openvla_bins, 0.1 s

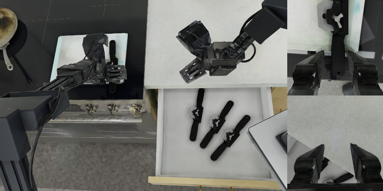R 168 -98 838, -5 -16 99, 83 -55 -5, 47. L -113 -50 932, 14 9 99, 99 -8 -14, 40. Camera 850, -16 -35 -92

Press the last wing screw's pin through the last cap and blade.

128 128 128 127 129 128 187 128 128 128 128 128 128 159
